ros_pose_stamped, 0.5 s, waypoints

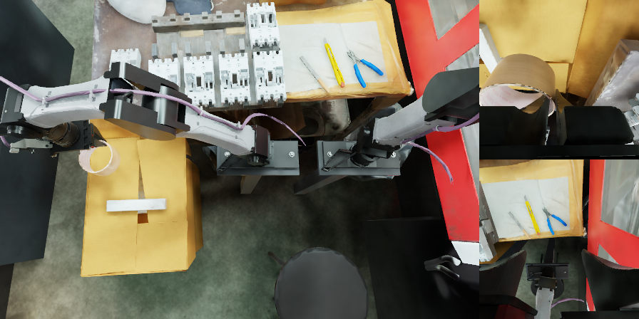R 274 -187 306, 46 0 -89, 0 -100 0, 87. L 24 563 38, 2 2 -100, 99 13 2, 8. Camera -187 218 795, 22 -3 -98, -1 -100 3
right_pose: {position: {x: 0.2736, y: -0.1867, z: 0.3062}, orientation: {x: 0.972, y: 0.001, z: 0.236, w: 0.002}}
right_gripper: {position: 0.0870}
left_pose: {position: {x: 0.0238, y: 0.5627, z: 0.0380}, orientation: {x: -0.659, y: -0.752, z: -0.013, w: 0.001}}
left_gripper: {position: 0.0084}

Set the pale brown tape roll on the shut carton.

right_pose: {position: {x: 0.2738, y: -0.1867, z: 0.3064}, orientation: {x: 0.972, y: 0.000, z: 0.236, w: 0.002}}
left_pose: {position: {x: 0.0063, y: 0.5658, z: -0.0275}, orientation: {x: -0.661, y: -0.750, z: -0.001, w: -0.001}}
left_gripper: {position: 0.0000}
